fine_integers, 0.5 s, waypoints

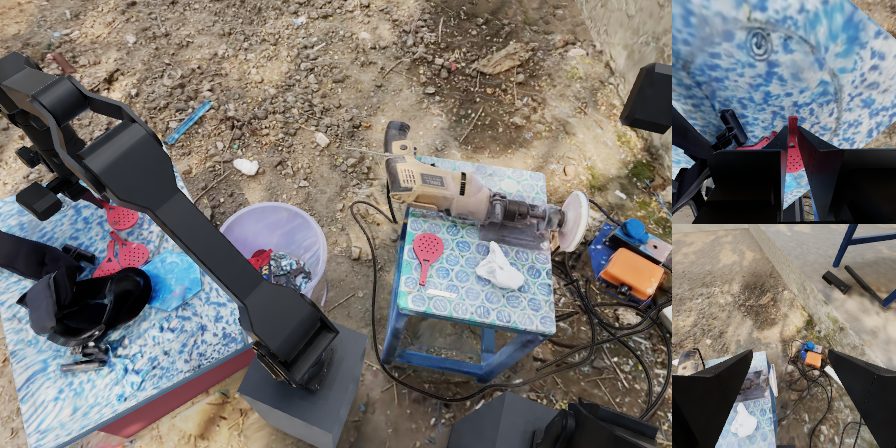R 352 -168 278, 76 0 -65, 1 -100 2, 86. L 119 609 -5, -9 -10 -99, 98 -21 -6, 8. Camera -131 70 639, 48 19 -86, 38 -93 0
35154,-16829,27821,28417,341,13066,8600,11881,60940,-470,24179,19629,-1998,756

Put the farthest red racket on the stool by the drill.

35149,-16819,27844,28418,330,13095,8600,12656,52358,11860,27786,14220,-1844,0
